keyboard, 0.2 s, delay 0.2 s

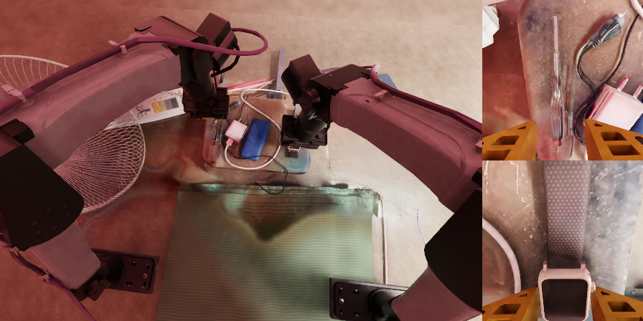R 128 526 193, -3 100 2, 99 4 -11, 32. L -83 481 253, 5 100 9, 100 -5 -6, 30. Camera 544, -3 96 26, 100 3 0

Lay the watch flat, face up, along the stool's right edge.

R> r1 x7 L> x1
